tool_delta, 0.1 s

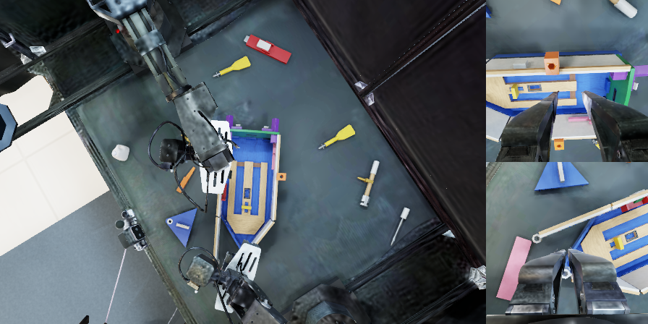R -37 744 -156, -28 93 26, 43 -12 90, 2. L -50 720 68, 0 100 0, 7 0 100, 24. Camera 863, 0 100 9, 100 0 0

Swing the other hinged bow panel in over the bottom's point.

R530481513501500499499 L500500500500500500501
